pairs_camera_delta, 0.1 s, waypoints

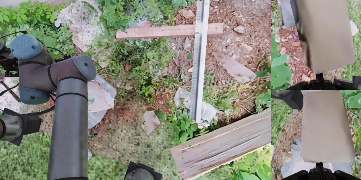R -327 -27 783, -4 32 95, 6 -95 32, 0. L -534 -70 859, 29 56 78, -27 83 -49, 0. Camera 955, -17 -7 -98

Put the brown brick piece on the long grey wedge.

R: position x=+77 y=+48 z=-27 rotation rx=+5.7 ry=-3.1 rz=+15.0 | L: position x=+94 y=-3 z=-46 rotation rx=+5.6 ry=-2.0 rz=+15.1 grip=+1
